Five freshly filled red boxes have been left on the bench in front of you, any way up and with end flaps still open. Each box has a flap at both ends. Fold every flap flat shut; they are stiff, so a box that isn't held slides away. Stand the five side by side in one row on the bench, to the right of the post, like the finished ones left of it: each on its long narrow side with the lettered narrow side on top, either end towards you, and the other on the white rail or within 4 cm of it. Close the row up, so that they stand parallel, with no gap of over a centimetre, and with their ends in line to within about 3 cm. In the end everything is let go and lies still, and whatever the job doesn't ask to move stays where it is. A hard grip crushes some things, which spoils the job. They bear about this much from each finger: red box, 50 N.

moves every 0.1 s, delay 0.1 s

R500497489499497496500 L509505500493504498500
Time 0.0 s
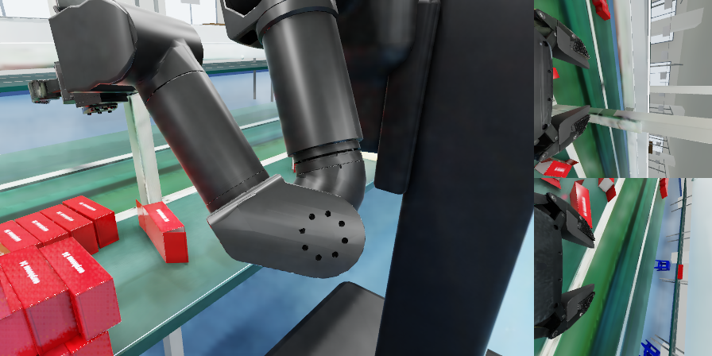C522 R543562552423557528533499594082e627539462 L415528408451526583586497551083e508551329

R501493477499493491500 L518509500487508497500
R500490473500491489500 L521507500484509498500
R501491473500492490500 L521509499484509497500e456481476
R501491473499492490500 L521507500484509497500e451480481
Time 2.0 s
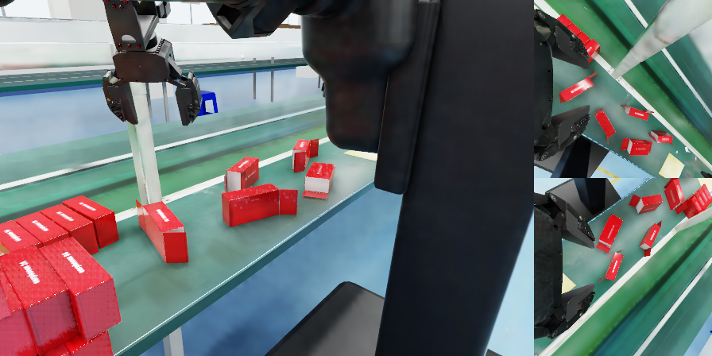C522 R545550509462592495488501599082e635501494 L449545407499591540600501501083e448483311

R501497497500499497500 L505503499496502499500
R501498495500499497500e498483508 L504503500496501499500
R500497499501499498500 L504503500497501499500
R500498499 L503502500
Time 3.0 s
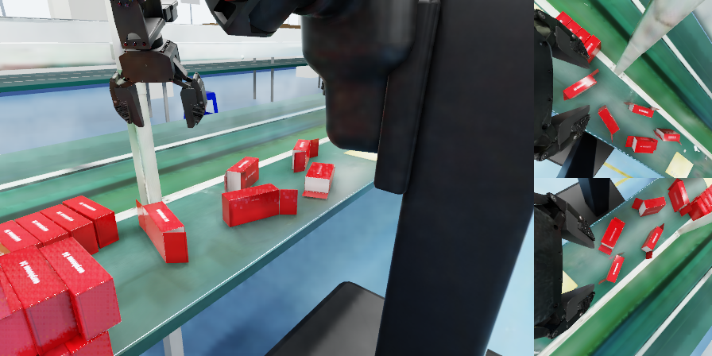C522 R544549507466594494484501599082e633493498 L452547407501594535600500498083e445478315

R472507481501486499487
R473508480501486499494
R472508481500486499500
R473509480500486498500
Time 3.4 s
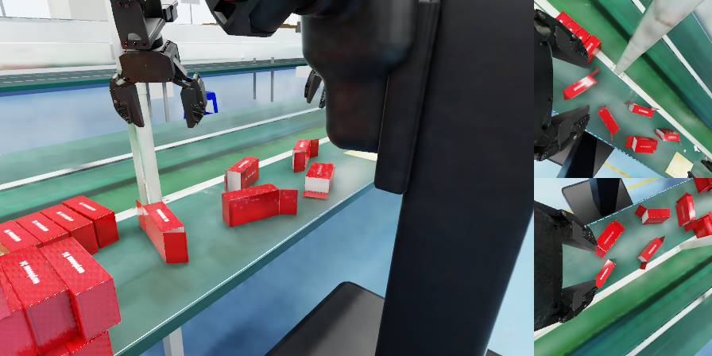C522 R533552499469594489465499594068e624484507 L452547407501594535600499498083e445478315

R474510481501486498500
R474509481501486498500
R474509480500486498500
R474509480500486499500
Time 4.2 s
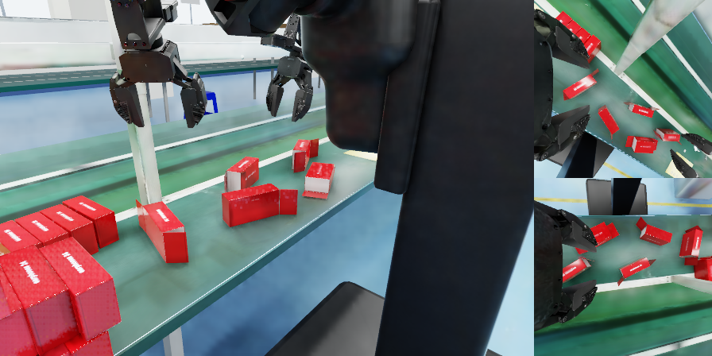C522 R510558484479596481430499571068e590464519 L452547407501594535600499498083e445478315

R472508481501486499500e456498501
R473508479500486499500
R474506482500487499500
R479506486501490499500
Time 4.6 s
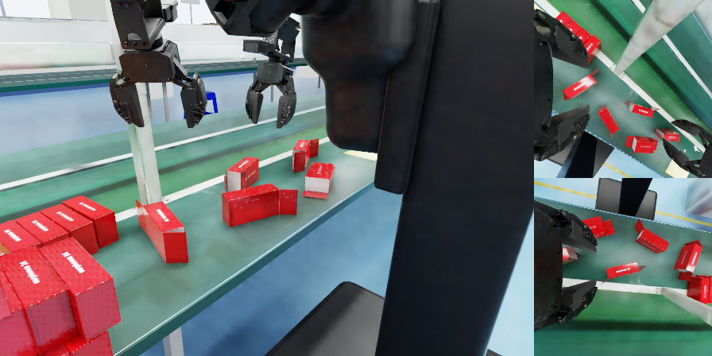C522 R499561476485596478416500555068e572462519 L452547407501594535600499498083e445478315

R482505488501492499500
R490502493500495500500
R491501495500496500500
R491502494500496500500
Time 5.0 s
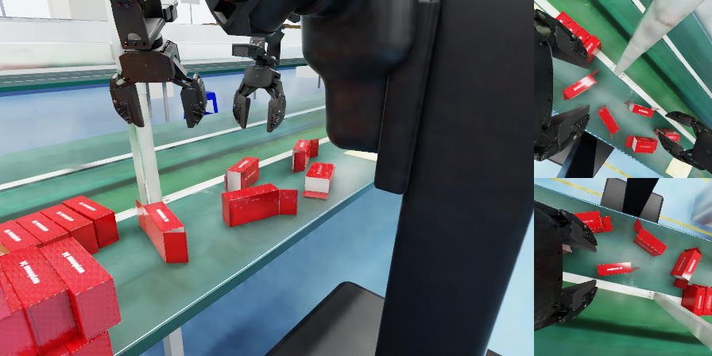C522 R492563472488597478411500546068e562461518 L452547407501594535600499498083e445478315

R491503493500496500500
R493502495500496499500
R494501496500497500500
R495501497500498500500
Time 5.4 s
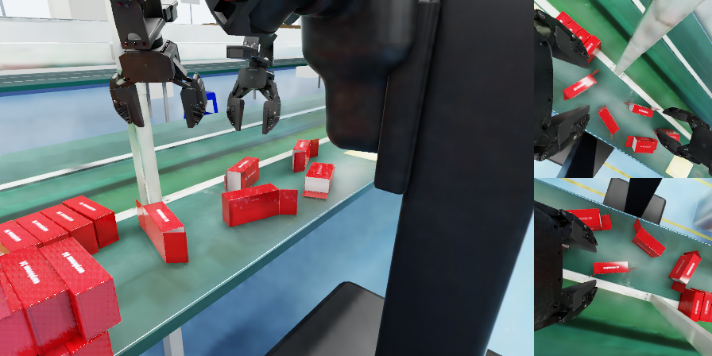C522 R489564470490597477409500541068e558461517 L452547407501594535600499498083e445478315

R495501497500498500500
R495501496500497500500
R495501496
R497501497
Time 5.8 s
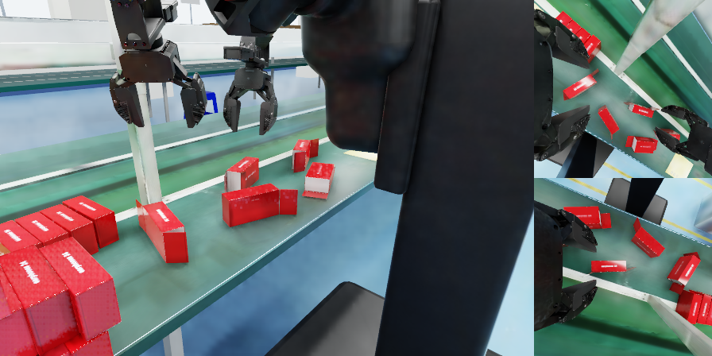C522 R487564469491597477408500538068e555461516 L452547407501594535600499498083e445478315

hold
hold
hold
R498513496499499500500 L508500504501499496460
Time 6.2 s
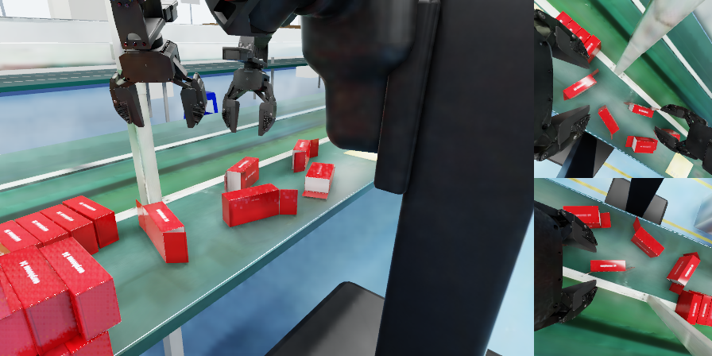C522 R487565468491597477407500538068e554462516 L452547407501594535600499498083e445478315

R497526492499498500500 L516501508502499492460
R500533491 L519502509502498490460
R500533491 L519502510502498490460
R499534492 L520502510502498490460
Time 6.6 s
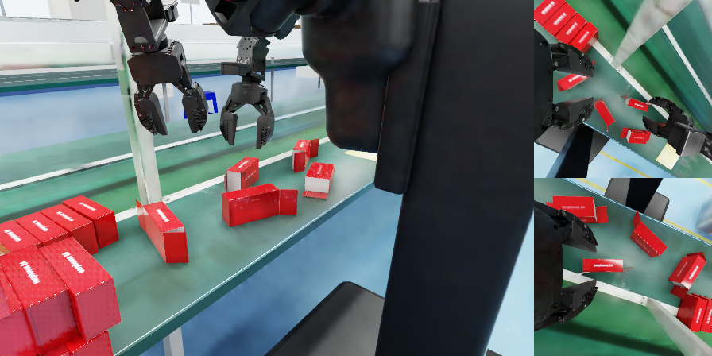C522 R485574465491597476407500536068e550467515 L458547411510592538599488500043e444478315

R499534493 L520502509502498490462
R500527495 L520502509503498490475
R500519496 L519501509503498490491
R500510498500499500460 L520501509502498490500
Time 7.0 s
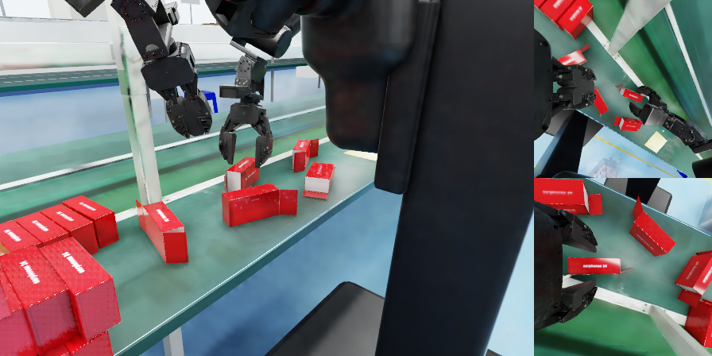C522 R485586462491597476407501536068e545474514 L466548415522588542597474503000e444479316

R500505500500499500460 L521502510502498490500
R501502501500500500460 L520503510503498490500
R501501500500500500460 L520503510503498490500
R501501500500500500460 L520503511502498490500
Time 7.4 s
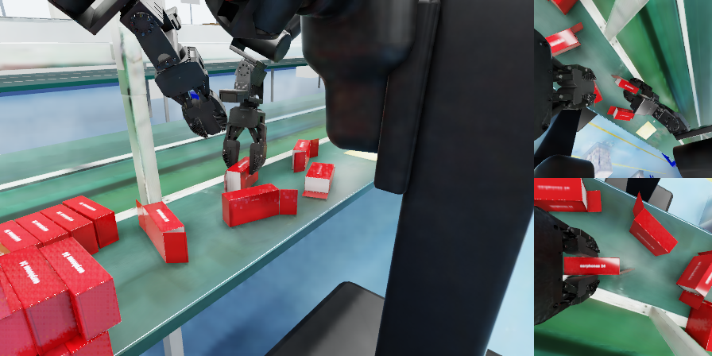C522 R484587462491597476407500536040e544475514 L474548420533582546592461505000e444480316

R501501501500500500460 L520503511502499490500
R501494500500500500460 L519503511502499490500
R501486500 L517503512502498490500
R503474501501498500490 L516504513502498490500
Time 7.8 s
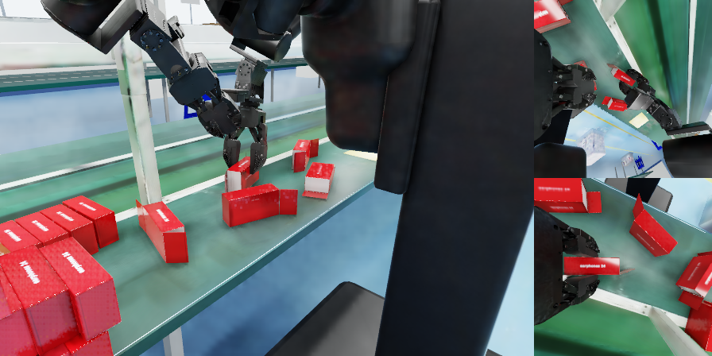C522 R485586462492597476407501536040e544474514 L481549425543575551585447506000e442480318

R505465501501496501490 L513504512502498491500
R504471501500497501490 L509504508502499493500
R509482501501491503490 L510504510502499493500
R517489500502484504490 L512504514502498491500
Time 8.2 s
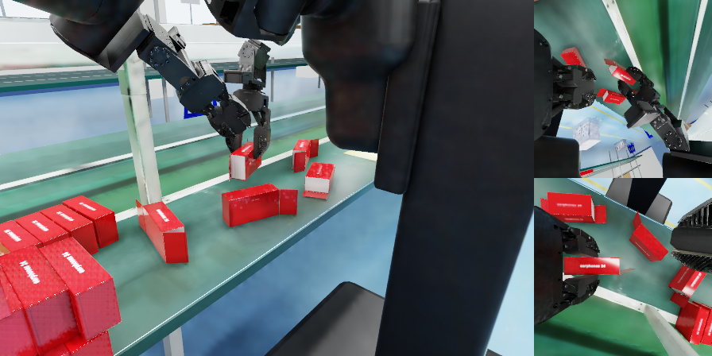C522 R487576462492597476405499530040e549467515 L486550430550567554578437506000e440479321

R525492500503482503490 L513505516502498490500
R526493500503483503490 L512506516502498490500
R526494500503482503490 L511506516502498491500
R526494501503482502490 L510506517502498491500
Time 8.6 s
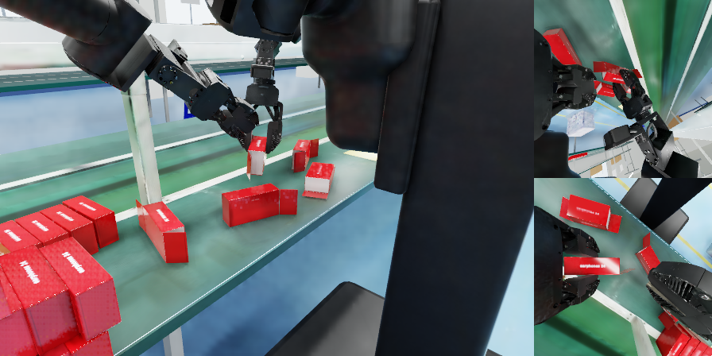C522 R496573462492597478400493504040e557462517 L491551438557557559568427506000e437479327

R527494501502483502490 L509506518502499490500
R526494501502483503490e526494504 L509506518502499490500
R526495501503482503490 L508506518502498491500
R526494500503482503490 L508506518502498491500
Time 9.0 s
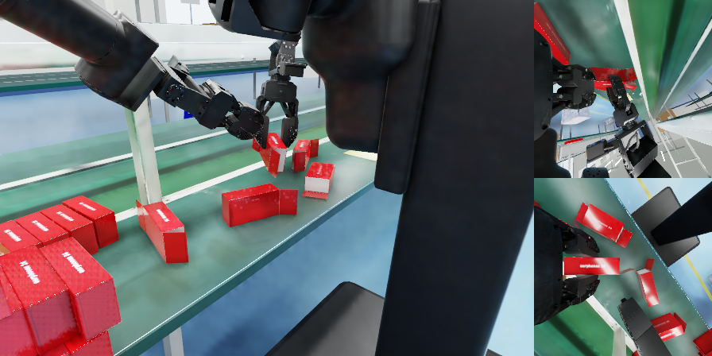C522 R506571463493598480403488478040e566459518 L495553446563547562557418504000e433479337

R526494500502483503490 L507506519502498491500
R526494501502483503490 L507505519502498491500
R526494501503483503490 L508505519502498491500
R525494501503483503490 L508505519502499491500
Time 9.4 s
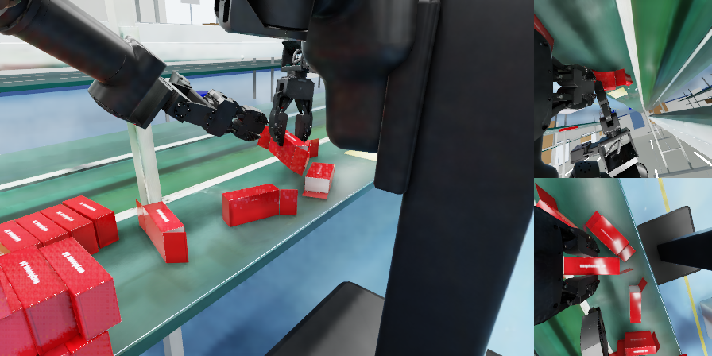C522 R516568463492598482413485452040e576456518 L497555454566536566546411503000e430483346

R523495501502484502490 L507505517502499491500
R520496502502487502490 L505504515502498493500
R515496502502490502490 L505504512502499494500
R509497500501494501490 L503501507501500497500
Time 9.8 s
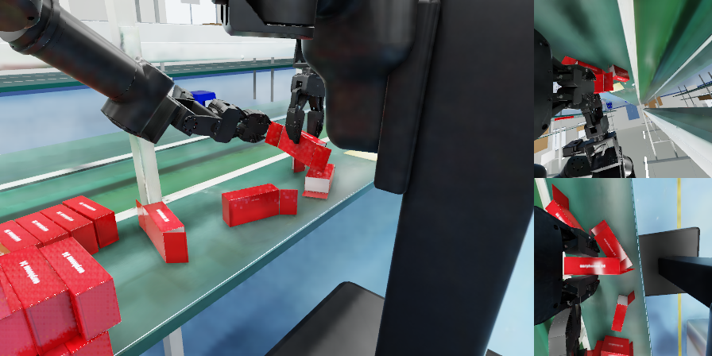C522 R524567463492598483427483434040e585454517 L500557460568527568535406501000e428487354

R506498501501495501490 L502501506501499498500
R507498502501495501490 L502500507501499497500
R507498501501495501490e513504500 L503501506501500497500
R506498501501495501490e512505500 L502501505501500498500
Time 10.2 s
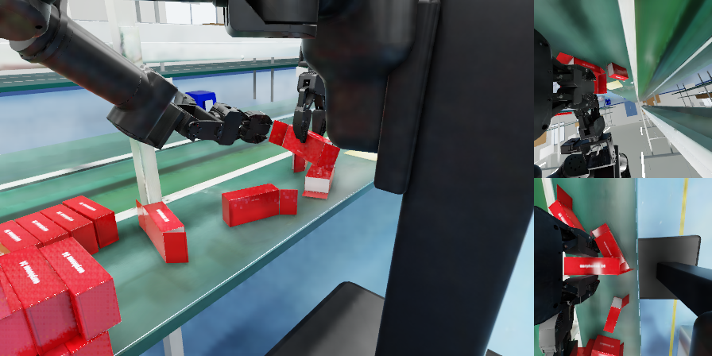C522 R528566463492598484432483428040e589454516 L501558463569523569531405501000e428490357

R506498500501496501490 L502500505501500498500
R505498501501496501490 L502500505501500497500
R505498501501496501490 L502500505
R504498501501497501490 L501500504500499498500
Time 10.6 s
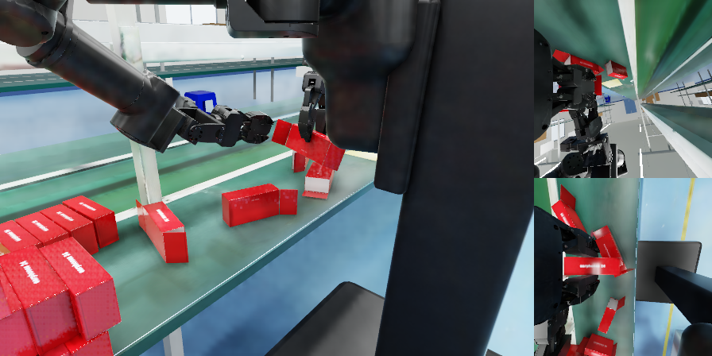C522 R530566463492598484438483424040e593455516 L502559465569520569528404500000e428491360

R502498501 L501499502
hold
hold
hold
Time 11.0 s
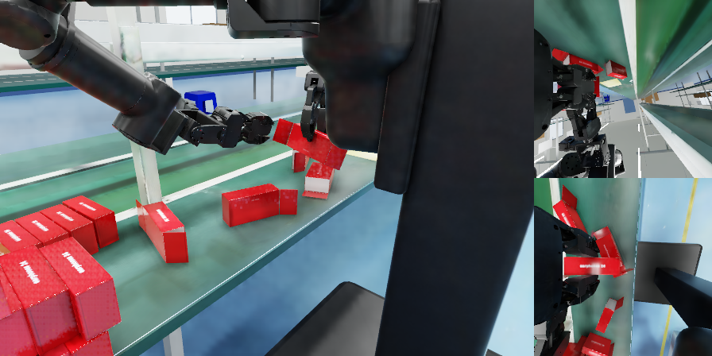C522 R531565463492598485439483422040e594455516 L502559466569519570527404500000e428492361

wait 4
L508502511
L517504523
L523506526500500500500
L523507525
L528509515
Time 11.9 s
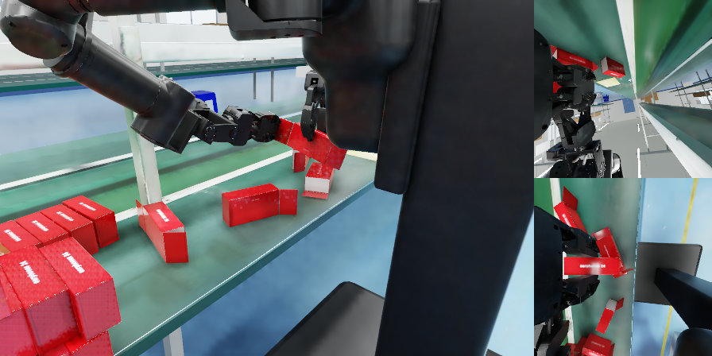C522 R531565463492599485439483422040e594455516 L508560475568519571527404500000e429496369

L532509507
R498500500 L524507500
R497500501 L516504496
R499500500 L503501499
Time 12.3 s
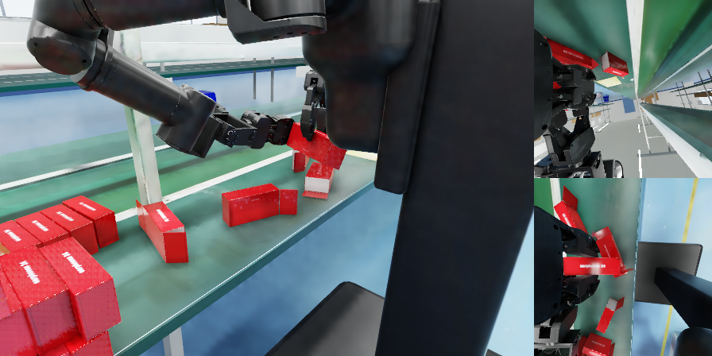C522 R531565463492599485439483423040e594455516 L518563478568519571527404500000e431500375

R501500499e504506501 L499499500
Re504506502 L488496495
L476493490
L471493484
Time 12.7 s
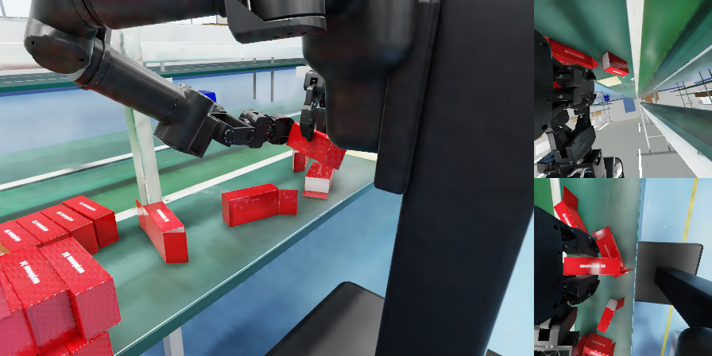C522 R530565463492598485439483423040e595456516 L514561476569519570526404500000e430499372

L472494479
L484496472500498500500
L492498469
R496499504 L509503470501496500500
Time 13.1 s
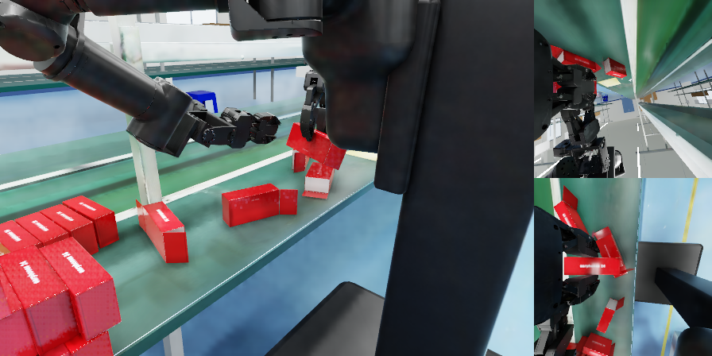C522 R531565463492599485439483423040e595456516 L506560467567519571527404500000e429496361

R490497508 L519505476502494500500
R486496512 L529508474501495499500
R485496513 L527509475500494499500
R485496513 L527508476500494499500
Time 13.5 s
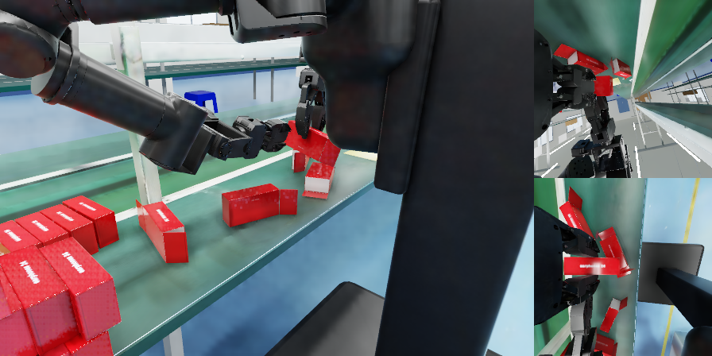C522 R527564466492599485439483422040e593455516 L513561458561517577528404499000e431501352

R484496513 L528508476501494499500
R487497511e494501501 L529509477501495498500
R490498508e497502501 L530510476500495498500
R495499504 L530510491499497499500
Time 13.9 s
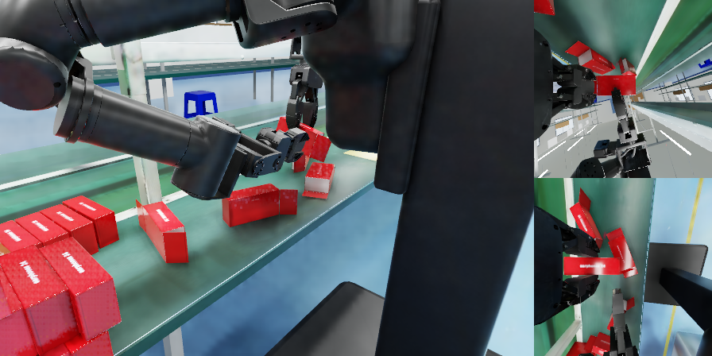C522 R522563471492599485439483422040e590454516 L523564449554515583528404498000e435511348

R498499502 L531509504499498498500
L525506519
L521507525
L510503532
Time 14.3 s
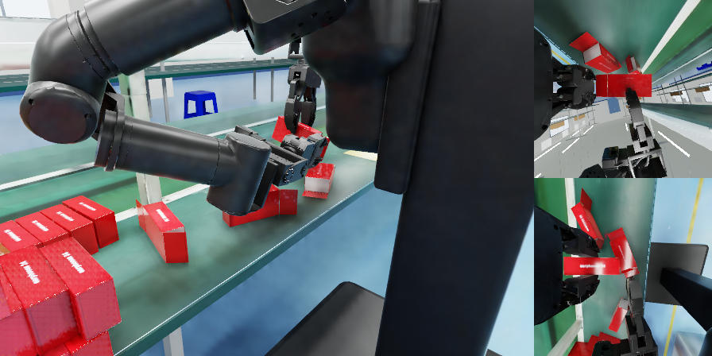C522 R521562471492599485439483422040e590454516 L535568454552514584527404500000e439522355

L502500534
R500500499 L497499524
R502500497 L495498513
R501500499 L498501503
